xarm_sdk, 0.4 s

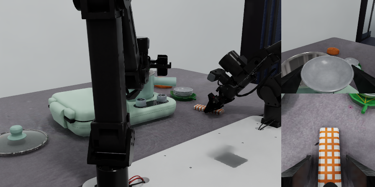R 205 -253 13, 62 16 -77, 25 -97 0, 58. L 286 -11 194, 70 -72 -3, -72 -70 1, 78. Camera -440 593 361, 75 -61 -27, -63 -78 0
right.set_servo_cartesian([204.7, -253.4, 13.4, 179.8, -39.7, 14.4])
right.set_gripper_position(566)
left.set_servo_cartesian([286.3, -11.0, 193.7, 167.6, -88.4, -33.5])
left.set_gripper_position(752)

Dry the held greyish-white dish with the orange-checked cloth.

right.set_servo_cartesian([206.0, -253.4, 12.7, 179.7, -39.7, 14.5])
right.set_gripper_position(206)
left.set_servo_cartesian([286.3, -11.0, 193.9, 166.6, -88.3, -32.6])
left.set_gripper_position(631)
